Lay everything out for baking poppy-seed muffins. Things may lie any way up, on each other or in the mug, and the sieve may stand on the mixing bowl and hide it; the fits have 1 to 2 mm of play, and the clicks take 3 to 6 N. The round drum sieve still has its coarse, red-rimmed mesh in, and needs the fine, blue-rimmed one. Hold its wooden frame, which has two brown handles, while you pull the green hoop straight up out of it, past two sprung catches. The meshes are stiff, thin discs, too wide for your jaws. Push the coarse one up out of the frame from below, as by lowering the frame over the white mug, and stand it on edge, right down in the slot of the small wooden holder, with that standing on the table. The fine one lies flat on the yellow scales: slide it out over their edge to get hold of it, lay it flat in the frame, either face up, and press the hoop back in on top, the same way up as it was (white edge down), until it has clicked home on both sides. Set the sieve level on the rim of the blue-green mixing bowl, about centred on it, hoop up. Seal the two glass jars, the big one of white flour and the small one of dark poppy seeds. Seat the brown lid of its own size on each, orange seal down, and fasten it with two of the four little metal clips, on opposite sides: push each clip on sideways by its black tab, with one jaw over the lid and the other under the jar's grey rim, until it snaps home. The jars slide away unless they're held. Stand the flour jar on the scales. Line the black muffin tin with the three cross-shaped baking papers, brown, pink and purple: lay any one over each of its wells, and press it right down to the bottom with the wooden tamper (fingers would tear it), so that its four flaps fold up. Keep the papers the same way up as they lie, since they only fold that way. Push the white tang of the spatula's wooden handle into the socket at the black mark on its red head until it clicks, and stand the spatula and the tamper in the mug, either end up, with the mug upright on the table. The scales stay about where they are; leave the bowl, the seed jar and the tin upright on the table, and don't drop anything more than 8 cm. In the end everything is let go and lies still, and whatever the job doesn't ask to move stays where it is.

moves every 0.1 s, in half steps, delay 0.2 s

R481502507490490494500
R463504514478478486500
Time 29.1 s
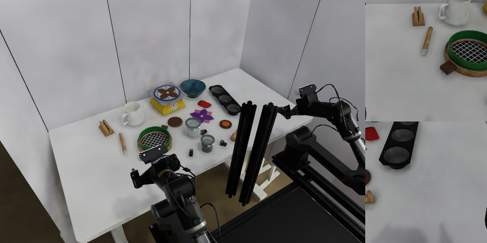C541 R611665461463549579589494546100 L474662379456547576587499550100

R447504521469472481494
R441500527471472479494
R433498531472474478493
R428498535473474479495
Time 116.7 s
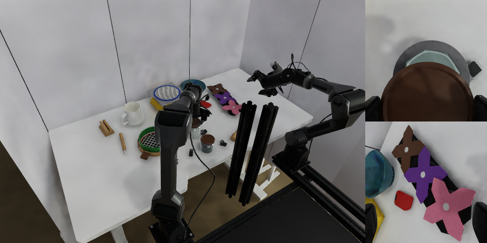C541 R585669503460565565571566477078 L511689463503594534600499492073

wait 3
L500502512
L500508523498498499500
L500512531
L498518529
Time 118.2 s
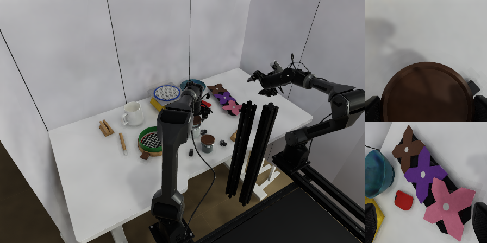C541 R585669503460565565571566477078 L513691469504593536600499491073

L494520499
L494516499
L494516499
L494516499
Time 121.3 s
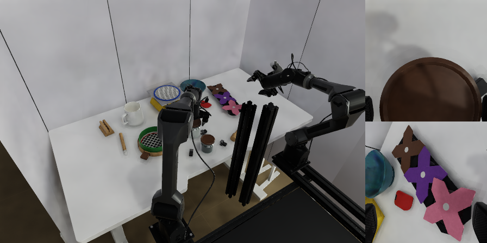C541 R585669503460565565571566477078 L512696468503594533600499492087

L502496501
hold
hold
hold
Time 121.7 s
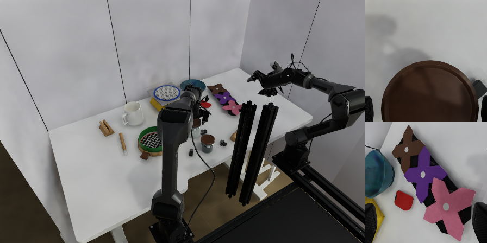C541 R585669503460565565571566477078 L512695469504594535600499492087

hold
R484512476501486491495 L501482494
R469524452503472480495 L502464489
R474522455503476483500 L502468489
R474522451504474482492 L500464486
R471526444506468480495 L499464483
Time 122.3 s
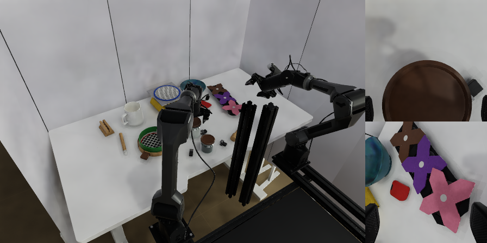C541 R582672499458566562576563484074 L512691468504593536600499492087

R464532433506462475490 L497470467503504488495
R465534428505460473491 L494480454510508473495
R465536428505460473490 L492494441518510467490
R466536429505460473493 L490502440522508464490
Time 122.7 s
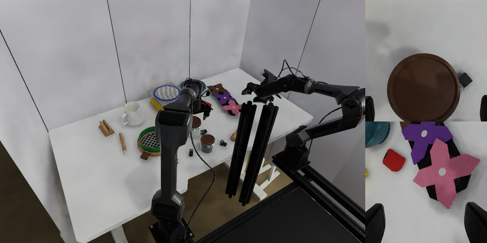C541 R577676490455570555585553501062 L513685465508592537599495491084

R480524452504474482500 L493504462517506477490
R479526454506474480493 L495508459522502480490
R476532447505470477495 L494512445529496480490
R472534440504468474490 L492522429533492485490
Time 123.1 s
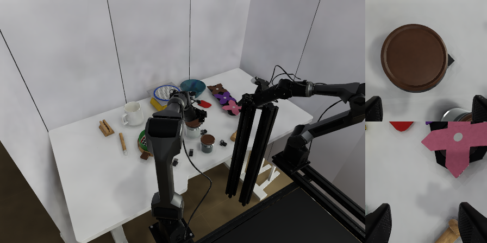C541 R570681479453574548588542523051 L512684455527584547596478485068

R474536444504468474492 L489528427535490493490
R480530457505476477500 L488526440529490499490
R482528461504476479493 L489534441521492511490
R482526461504476479495 L492542438516494519490
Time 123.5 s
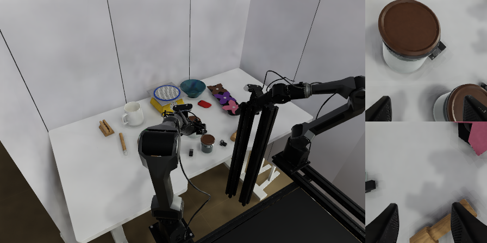C541 R565686469453578540586530541041 L511688442530571563595474484053

R479524458506476480500 L490548433514494523490
R473526453507472478500 L488552436511498528490
R480514468505482484500 L490538456504498524492
R477516465506478483500 L487542457497500531500
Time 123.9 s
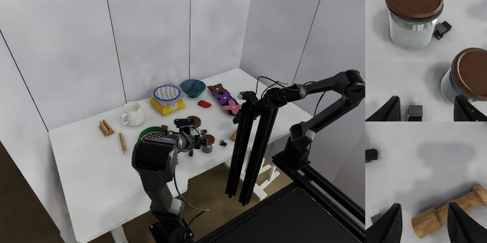C541 R562690462456582535582522553036 L511693433523568570597484484040

R484512473506484487500 L487536464496500526500
R479516466505478484500 L489528472494500517500
R477518465506476483500 L492516486496500507500
R476518464506476483500 L498510492
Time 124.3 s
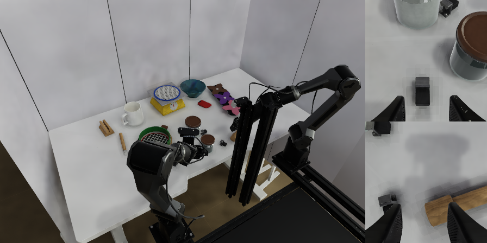C541 R559694456459586531577514563036 L510698427513569571599497484034

R485512474506484487500 L497510493
R489510479505486489500 L497510493
R490508482505488489500 L499510494
R487508483505488489500 L499508494
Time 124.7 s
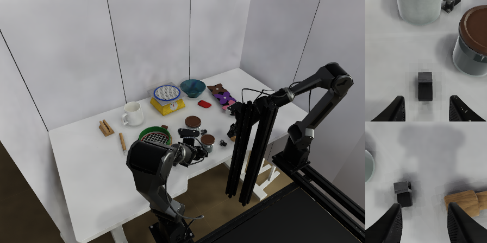C541 R555697450462588528569507572036 L509699426512569571599499484034

R491506485504490490500 L499506497
R492506486503490492500 L499504497
R494506487503492492500 L499504497
R492506486503492492500
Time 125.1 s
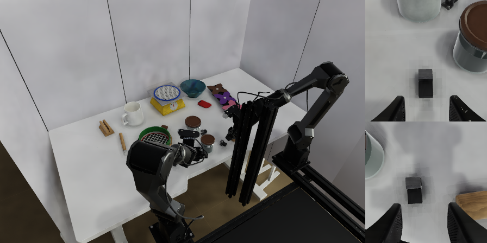C541 R553698448464589527564503577036 L509699426512570571599499484034

R492506486503492492500
R496504491501494494500
R499500494
hold
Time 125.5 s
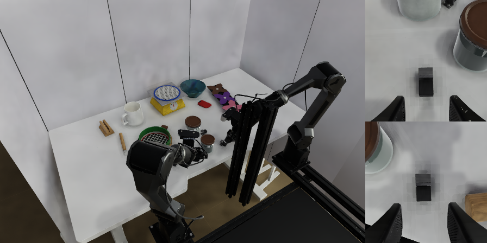C541 R552699445465590525560501580036 L509699426512570570599499484034

hold
hold
hold
hold
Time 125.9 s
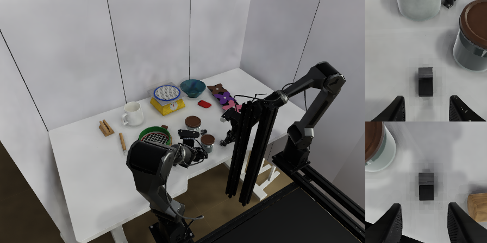C541 R552699445465590525560501580036 L509699425512570570599499484034

hold
hold
hold
hold
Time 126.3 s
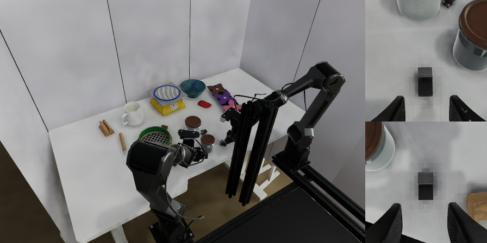C541 R552699445466591525560500580036 L509700425512570570599499484034

R493528507 L501524517502498501500
R486558515 L503548537
R483568515500502500500 L503556544
R486558515 L502540539506496499500
R488542511 L503524533507498497500
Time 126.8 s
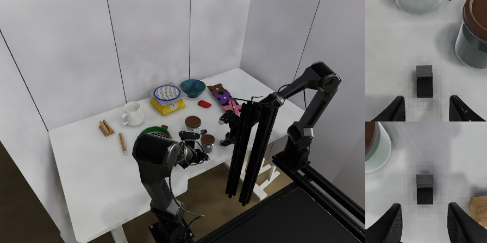C541 R551704446468591526560498580036 L510705428511572569599500484034

R495524508 L500508526508496498500
R500512504 L499496521507498500500
R503506502 L500492514
R503506502 L500492512
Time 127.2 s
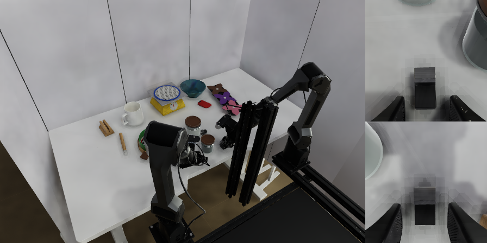C541 R549711447468591526560498580036 L510711431511571569599500484034

R503506502 L500492512
R503506502 L498492511
R503504502 L498494511
L499494509
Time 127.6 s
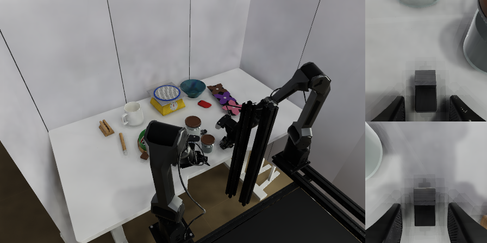C541 R549711447468591526560499580036 L510711431511571570599500484034

R502502501500500500465 L500496504503498499466
R500500500500500500465 L499498502501498498466
R500500500500500500480 L499498502501498498481
R500498500500500500486 L500498500500500500485
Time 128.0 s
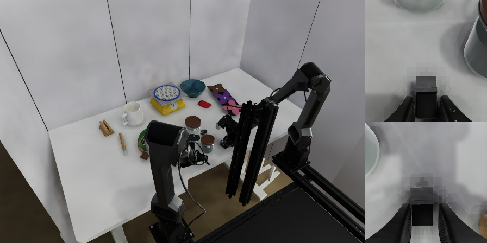C541 R549711448467591526560499580015 L510710432511570570599500485015

R498468499500500500486 L501468498500500500486
R498436499502500501486 L502438497500500500485
R494440501502484501490 L507444497494514501490
R492458505502470501490 L515466495489530503490
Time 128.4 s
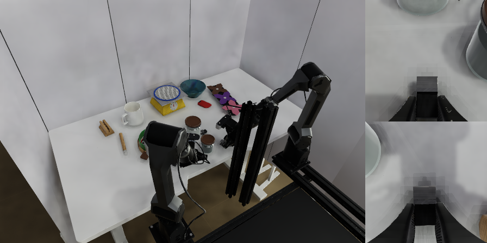C541 R549709448467591526560499580015 L509706433509570571599501487015

R488476504501458503490 L520484494486540503490
R482478503500454504490 L523488493488544504490
R478478501500452504490 L523488493492546505490
R478480501500450504490 L523488493493548503490
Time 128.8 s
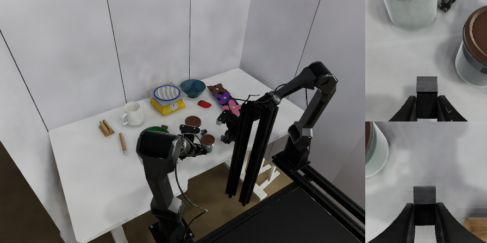C541 R549705449465592520544497590015 L511702433519574564596501471015

R478478501499450506490 L523488493498550499490
R476478501500450507490 L525484494500550496490
R475476503500452507490 L526484495503550492490
R475476503500452507490 L528488494504548490490
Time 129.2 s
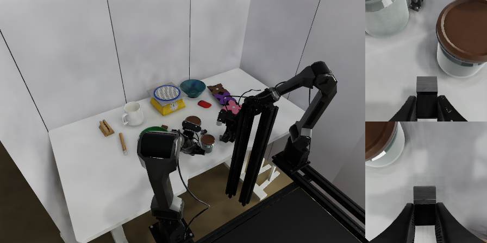C541 R548705450463593510522499598015 L512700433530576557587502451015

R477478502500452507490 L529490492506548487490
R481484500498450503490 L528488494508546486490
R484488499499450502490 L523488493506532487490
R482486498499450502490 L518490494504518490490
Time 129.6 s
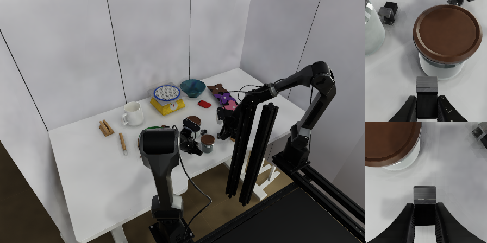C541 R545702451459591499495499600015 L514699433546574550573501431015

R484486499499450502490 L513494494500508493490
R484486499499450502490 L512496496499506494490
R485486498499450502490 L512494496499504494490
R485486498497450501490 L513496494499504494490
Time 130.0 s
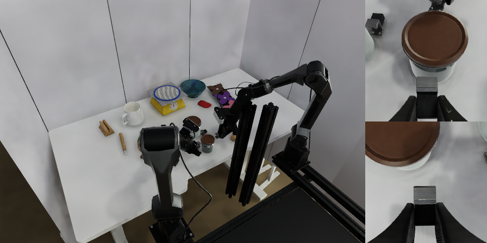C541 R543701453462591486465499594015 L515699433552571547566501425015

R485484498496452502490 L510496495
R486484496496452502490 L505498496
R489486495496466502490
R493490493496482502490
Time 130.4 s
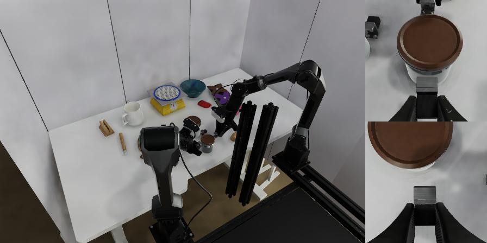C541 R541700454467591477442499581015 L516698433555570546565499424015

R495490492496492502490
R494490494
R494490494
R493490493
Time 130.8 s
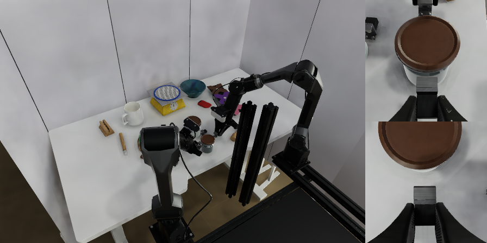C541 R541700454469591474436500577015 L516698433555570545565499424015

R494492494
R496496495
hold
hold
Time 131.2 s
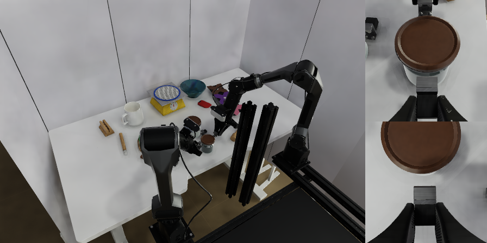C541 R540699454468591473435500576015 L516698433555570545565499424015

hold
R497500493 L507500504
R491502487 L512502507
R490502486 L513502510
R489502488 L513500513
R488500493 L509498515
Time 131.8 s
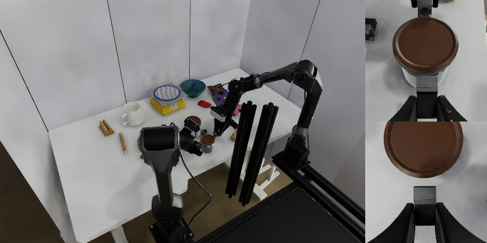C541 R540699452468591472434500576015 L517698433555570545564498424015

R487498494 L509498515
R487498494 L508500514
R487500494 L508500514
R485498493 L509498515
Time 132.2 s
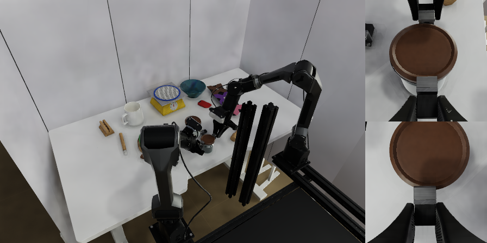C541 R539699451469591471434501575015 L519698434555570545564499423015

R484498492 L511498516
R485498493 L510496514
R489498498 L506498509
R490498501 L505496508
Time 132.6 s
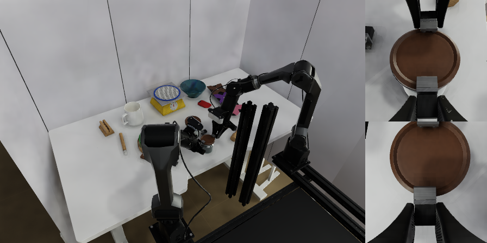C541 R538699449469591471434502575015 L520698435555570545564499423015

R490498501 L505496508
R490498501 L505496508
R490498501 L505496508
R490498501 L505496508
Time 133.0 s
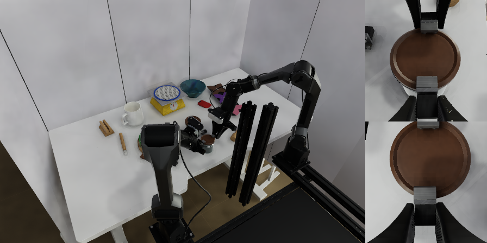C541 R538699449470591471434502576015 L520698435555570545564499423015

R491498499 L505496508
R491498499 L505496508
R492498497 L503496507
R492498497 L503496507
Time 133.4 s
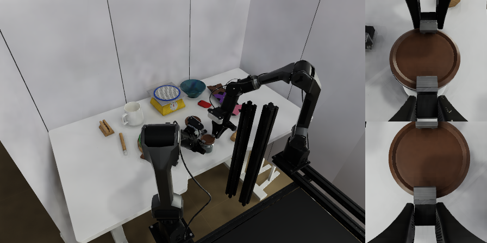C541 R538699450470591472435502576015 L520698435555571545565499424015

R492498497 L503496507
R494498501 L500496504
R498498503 L496496502
R498498503501500503518 L496496502502500501517
R498498503501502503518 L498496503502500501517
R498498503501502503513 L498498503502498501513
hold
R505500503
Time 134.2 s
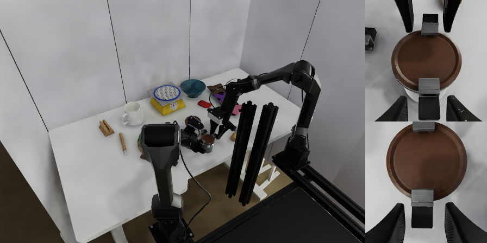C541 R537699450468591472435500576032 L520698436555570546565499424031

R505500503
R505500503
R508484505 L491486492
R514466508 L483470485
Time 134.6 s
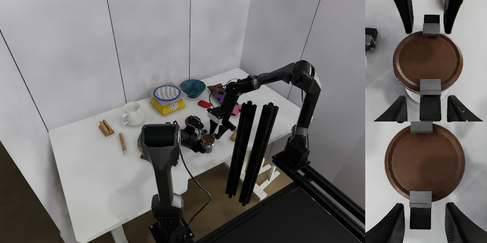C541 R537699450468591473435500576032 L520698436554570546565499424031

R514452511 L478460479
R519444512 L477458476
R497442524501508498520 L462480467496490502500
R476442535500516496520 L446500459492478505500
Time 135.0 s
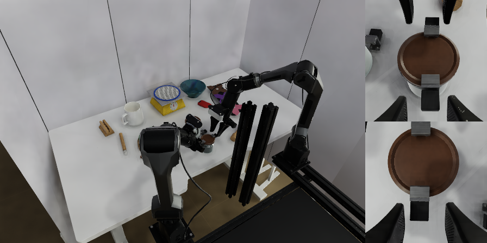C541 R537693451467590472435499576032 L517693434554570547566500425031

R474456534500518496509 L451512462492478505500
R471470536499520494520 L446522459490474505500
R467480538499522494520 L435524457489468507500
R474486534499518494509 L445520463491474506500
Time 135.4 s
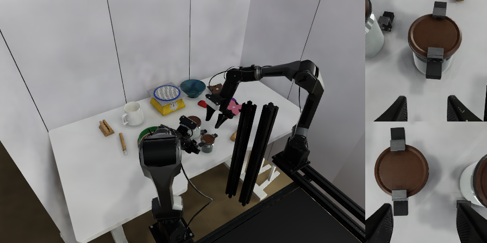C541 R533685455464590475441498580056 L511692429548572550573499431031

R471494536500520496520 L443522462490472508500
R469500538499520494520 L442522461490472508500
R471504536499520494509 L445520463491472506500
R474510534500518496500 L454518469494478506500
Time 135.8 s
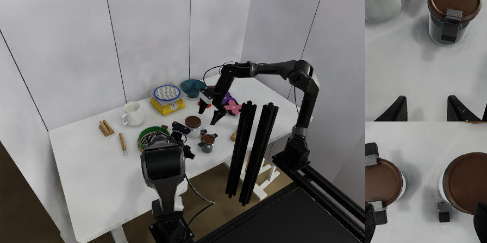C541 R526682460462590479449498586085 L502695422538576552582498443031

R476516530500516496500 L462514474494482506500
R479518529500516496500 L469512478495486504500
R480516528501514498500 L474510481495488504500
R481514526503512499500 L479510485496490502500
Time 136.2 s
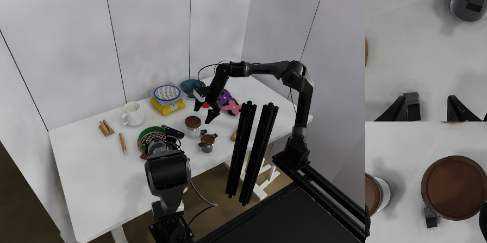C541 R522683464461590481457500590090 L496697418530579553588499453031

R483510523503510499500 L481508486496490502500
R486510522503510499500 L483508485496492502500
R486508522503510499500 L483508485496492502500
R486510522503508499500 L485510486496494502500
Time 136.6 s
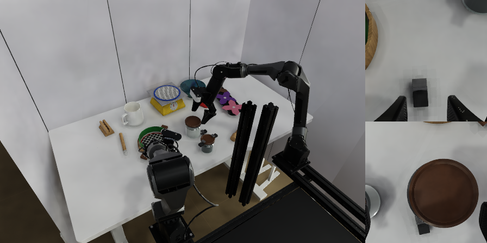C541 R519685466461590483462501592090 L493698416526580554591499458031

R490508520503508499500 L489508488496494502500
R493506515 L492506490
R497504512 L493504493
R498502511 L494504494
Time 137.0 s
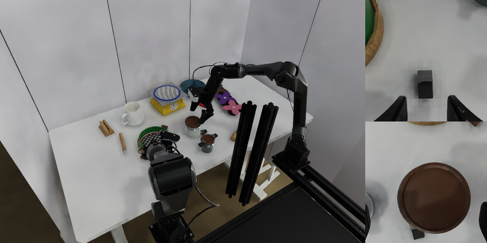C541 R517686468460591485465500594090 L491699415524581554592499461031

R498502511 L496504495
R499502509 L497504493
R500502507 L497504493
R501502506 L498504496
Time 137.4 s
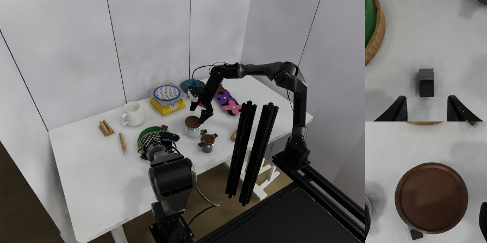C541 R516686468460591486466500594090 L491699414523581554592499461031

R500500504
hold
hold
hold
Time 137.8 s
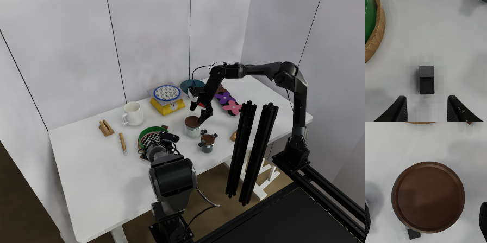C541 R516687469460591487466499594090 L491699414523582553592499462031

hold
R492528495
R483556489498498499500
R481568488
R486562484
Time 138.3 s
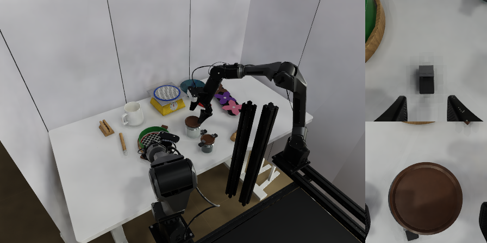C541 R516688470460591487467499594090 L491699414523582553592499462031

R487546483
R491526485
R497512486
R501506487
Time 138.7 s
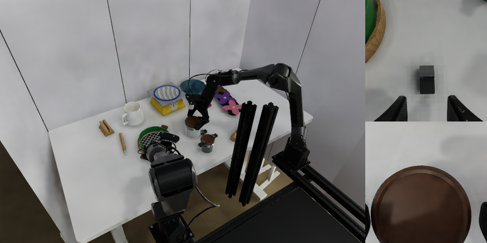C541 R513697470461591487468499595090 L490699414523582553592499462031

R501506487
R501504487497498501495
R501504487497498501495
R502504489497498501493
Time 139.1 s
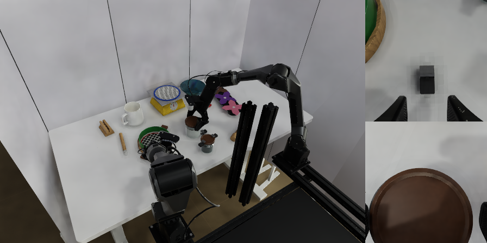C541 R513698469461591487468499595089 L490699414523582553592499462031

R500500493499498502493
R499498497500498500493
R500498500500500500493
R500498500500500500493
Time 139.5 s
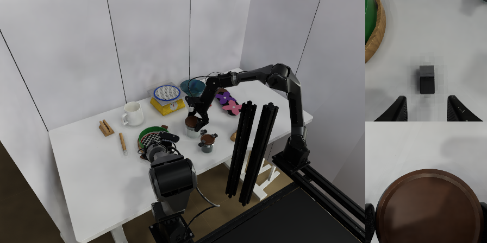C541 R513699468461591486467500594079 L490699414523582553592499462031

R500498500500500500493
R500498500500500500494
R500498500500500500495
R500498500500500500495
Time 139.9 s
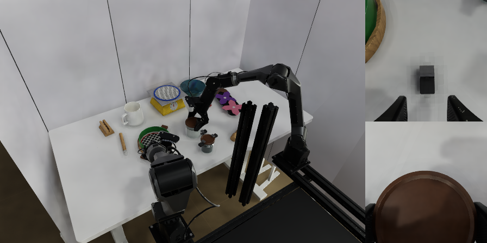C541 R513699468461591486467500594074 L490699414523582553592499462031

R500498500500500500519
R500498500500500500519
R500498500500500500510
hold
